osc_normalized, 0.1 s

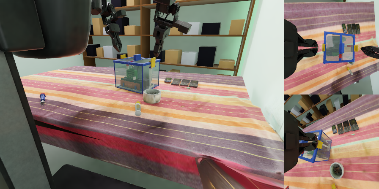R 477 -232 213, 40 24 -88, -90 26 -34, 0. L 558 42 224, -9 -32 -94, -96 28 0, 0. Camera -361 -415 321, 88 28 -38, 31 -95 0

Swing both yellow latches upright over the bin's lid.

[0.001, -0.004, 0.013, 0.000, 0.000, 0.000, 1.00, 0.000, 0.000, 0.000, 0.000, 0.000, 0.000, 1.00]
